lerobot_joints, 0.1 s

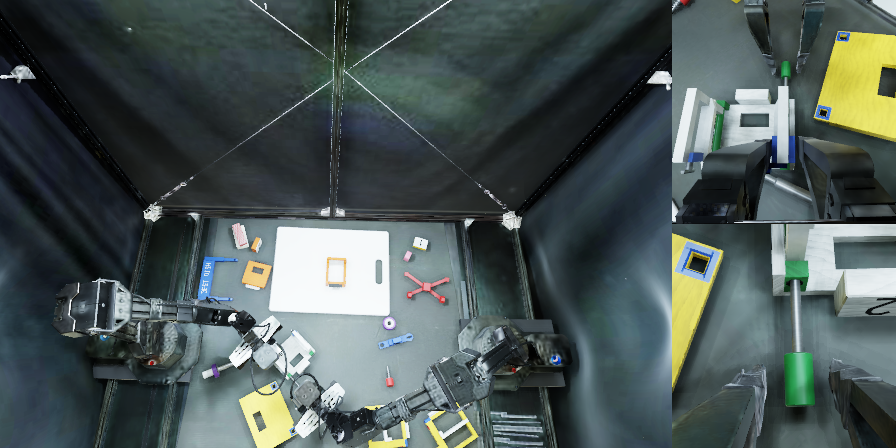R joints 26 38 -4 121 -53 -71, -112 72 22, 50 53 -69, 72 -69 -1, 28. L joints 10 -7 53 -55 31 99, -33 152 64, -37 -44 -81, -72 69 -5, 20. Camera -177 10 1254, 42 -2 -91, 2 -100 3
{"right_j1.pos": 25.9, "right_j2.pos": 38.1, "right_j3.pos": -3.7, "right_j4.pos": 121.3, "right_j5.pos": -53.3, "right_j6.pos": -71.5, "right_grip.pos": 44, "left_j1.pos": 10.3, "left_j2.pos": -7.5, "left_j3.pos": 53.2, "left_j4.pos": -55.5, "left_j5.pos": 31.2, "left_j6.pos": 99.3, "left_grip.pos": 31}

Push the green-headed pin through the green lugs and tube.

{"right_j1.pos": 26.7, "right_j2.pos": 38.5, "right_j3.pos": -2.6, "right_j4.pos": 120.1, "right_j5.pos": -53.6, "right_j6.pos": -70.3, "right_grip.pos": 36, "left_j1.pos": 10.3, "left_j2.pos": -7.5, "left_j3.pos": 53.2, "left_j4.pos": -55.5, "left_j5.pos": 31.2, "left_j6.pos": 99.3, "left_grip.pos": 0}
